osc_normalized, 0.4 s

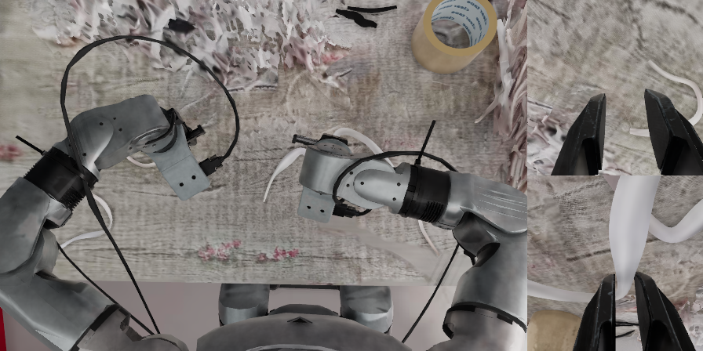R 275 -47 62, 30 -9 -95, 27 96 -1, 12. L 282 187 78, 4 1 -100, -50 87 -1, 26. Camera 155 -3 704, 13 9 -99, 1 -100 -9

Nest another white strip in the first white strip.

[-0.132, 0.231, -0.029, -0.011, -0.012, -0.102, 1.00, 0.027, 0.324, -0.014, 0.045, -0.071, -0.015, 0.36]
